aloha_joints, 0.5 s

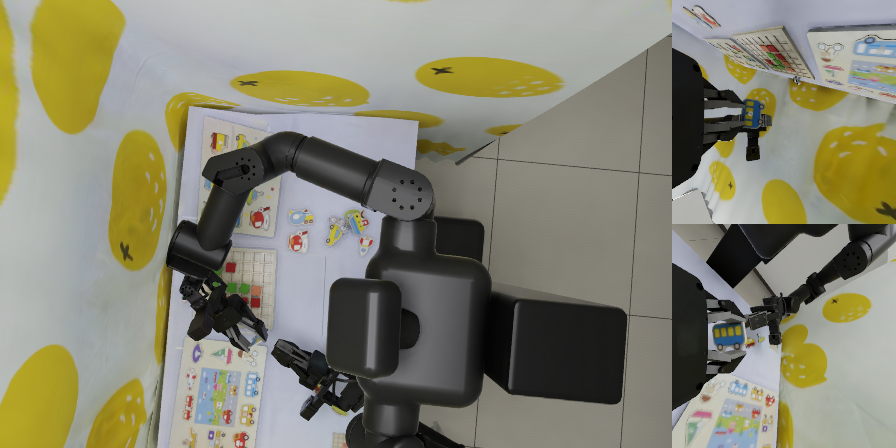R joints -81 -18 113 -80 -71 0 62, 299 115 195, -67 65 -36, 74 57 -35, 46. L joints 56 22 -5 -127 115 17 -25, 237 132 179, 90 -44 7, 12 39 91, 22. Camera 129 -119 1473, 0 -5 -100, -100 -10 0
[0.980, 0.390, -0.080, -2.220, 2.007, 0.294, -0.434, 0.20, -1.421, -0.312, 1.964, -1.391, -1.246, -0.001, 1.086, 0.43]

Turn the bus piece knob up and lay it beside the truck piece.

[0.889, 0.380, -0.093, -2.189, 2.032, 0.289, -0.376, 0.21, -1.421, -0.312, 1.964, -1.390, -1.246, -0.001, 1.087, 0.29]
